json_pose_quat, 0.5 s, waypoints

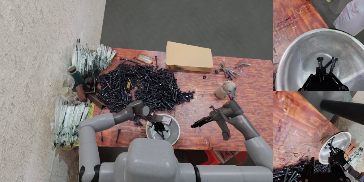R 293 -315 172, -8 51 -86, -55 69 46, 38. L 291 -133 57, -28 -58 -77, -90 43 0, 8. Camera -3 33 1217, 45 2 -89, 2 -100 -1
{"right": {"position": [0.293, -0.315, 0.172], "rotation": [0.040, -0.289, 0.919, 0.265], "gripper": 0.038}, "left": {"position": [0.291, -0.133, 0.057], "rotation": [0.290, 0.501, -0.795, 0.180], "gripper": 0.008}}

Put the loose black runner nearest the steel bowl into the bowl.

{"right": {"gripper": 0.039}, "left": {"position": [0.291, -0.138, 0.039], "rotation": [0.290, 0.502, -0.795, 0.180], "gripper": 0.002}}
